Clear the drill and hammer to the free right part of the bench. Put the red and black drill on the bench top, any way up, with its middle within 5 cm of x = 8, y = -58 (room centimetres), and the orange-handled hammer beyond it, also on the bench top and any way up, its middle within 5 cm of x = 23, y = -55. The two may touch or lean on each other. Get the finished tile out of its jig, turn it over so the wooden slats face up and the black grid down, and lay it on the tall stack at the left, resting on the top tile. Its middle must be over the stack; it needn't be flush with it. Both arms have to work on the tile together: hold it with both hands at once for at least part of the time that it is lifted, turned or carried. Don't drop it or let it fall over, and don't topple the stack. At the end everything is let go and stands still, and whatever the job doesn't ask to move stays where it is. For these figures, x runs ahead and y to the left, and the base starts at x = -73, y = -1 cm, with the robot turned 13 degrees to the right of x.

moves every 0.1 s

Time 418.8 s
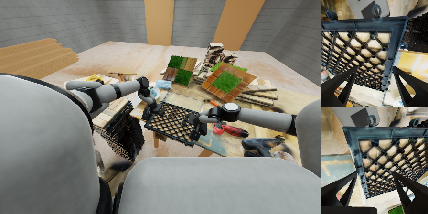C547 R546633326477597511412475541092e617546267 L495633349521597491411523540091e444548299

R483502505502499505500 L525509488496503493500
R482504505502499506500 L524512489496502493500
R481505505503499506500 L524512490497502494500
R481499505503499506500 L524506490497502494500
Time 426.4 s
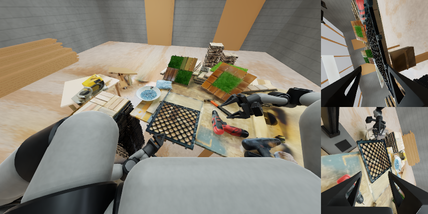C547 R582594329422562500448435555067e620532262 L504634316561521576469595498067e418571251

Re502505498 L507512489501493493500
Re502505498 L511513482499496493500
R500503498 L509511487500496493500e515531456
R500502498 L507508491502495493500
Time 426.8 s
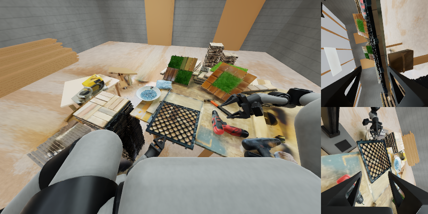C547 R582594329422562500448434555067e621532261 L506637314556514582478597499067e423584235

L509508489501496493500
R500499502 L509510487499497494500
L508507490500497495500
L506504493501497496500
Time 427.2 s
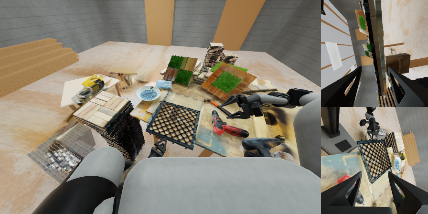C547 R582594329422562500448435555067e621533261 L508641312552509585484599499067e435594217

L505502495501496495500
L506505493500497494500
L504505495501496495500
R501502501 L504508496502497496500
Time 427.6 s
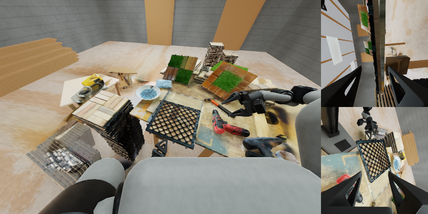C547 R580588331422562501448434555067e618529262 L507636312549505587491600499067e445596206

R500505499 L502509498502497497500e513519489
R499503499 L502509498502497497500e508520491
R499497499 L503508496501497496500
R501496500 L502508498502498497500
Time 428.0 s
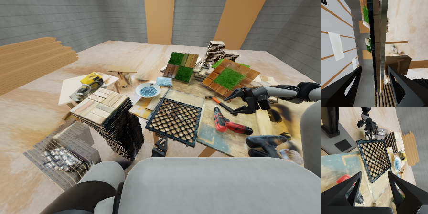C546 R582583331422562500448434554067e621526261 L509632312544501590495600501067e453596202

L502510497501498497500e501518496
R500498499 L503507497502498496500e491520500
R500497501 L502508497503498496500
L502510498502498497500
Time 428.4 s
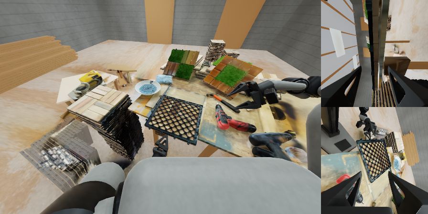C546 R582578331422562501448434554067e620524259 L509628311540497592500600503067e452597200

L502508498
R500497499 L501503498
R500494499 L501502498
R500494500 L501501498
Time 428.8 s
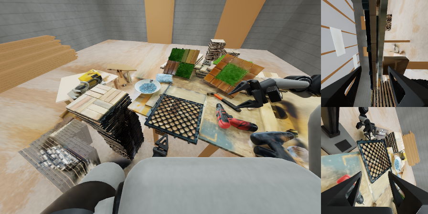C547 R584578333422562500447434554067e622525261 L512629313539496592500600504067e455599202

L502502498e501500500
Le502498500
hold
hold
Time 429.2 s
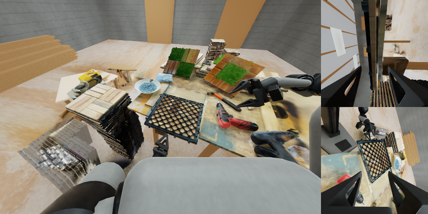C547 R584577333422562500447435554067e622525261 L512628313539496592501600504067e454598202

hold
hold
hold
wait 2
L500499502
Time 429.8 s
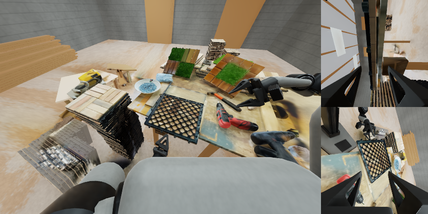C547 R584576333422562500447434554067e622524260 L512628313539496592501600504067e454598202

L501497504498500500500
L502496509e483501515
L504496512497500501500e479503521
L503496514498501502500
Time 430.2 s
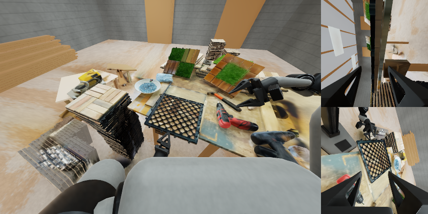C547 R584576333422562500448434554067e622524260 L514625315539499592501600501067e449598206

L502499515
L504500515e491506521
L505500516e488506526
L503502517
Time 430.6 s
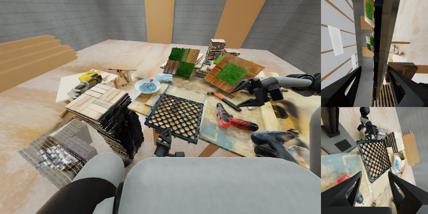C547 R584576333422562500447434554067e622524260 L516623321539498592502600501067e447600213

L504503516
L506502515
L506502516e498506519
L506501515e496505520
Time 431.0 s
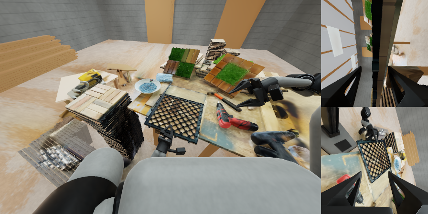C547 R584576333422562500447434554067e622524260 L518624325539499592502600501067e448603218

L503501514
L502503513
L501503508499500501460
L501502504499500501460
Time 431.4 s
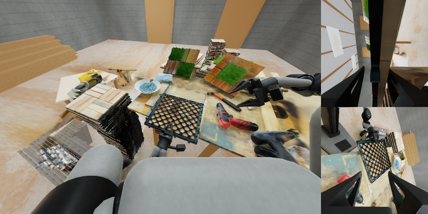C547 R584576333422562500447434554067e622524260 L519624329539499592501600501042e448604222

L501502502499500500460
L501502502499500500468
L501501501500500500478
L501501501500501500478
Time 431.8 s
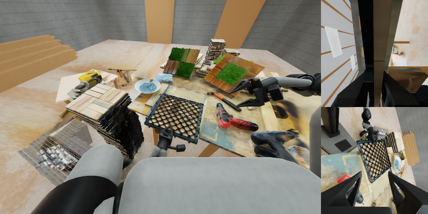C547 R584576333422562500447434554067e622524260 L519625329539500592500600500023e448604222

L501500501500500500478
L500495502
L500490501
L500486500
L500483500501501500490
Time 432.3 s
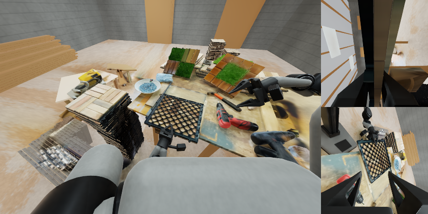C547 R584576333422562500447434554067e622524260 L519624329539504592499600496023e446603222

L499480500e487495506
L498477501503501499490e486494508
L498477503504501499490
L495475504505503499490
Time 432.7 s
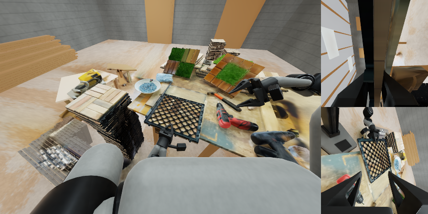C547 R584576333422562500447434554067e622524260 L519620328541506591499600494023e442601223

L493474503505504498490
L491473503505505499490
L489473505505505499490e475485515
L492474505505505499490e477486516
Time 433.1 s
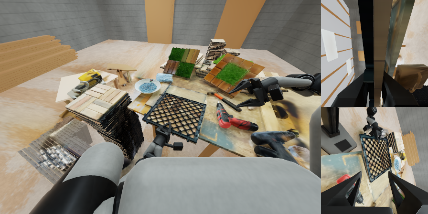C547 R584576333422562500447434554067e622525260 L516616328547507588499600492023e434595227

Re503505498 L491474504506506499490
Re503505498 L489473504507507498490
R501505498 L487471506507507499490
R500505498 L489472506506507498490
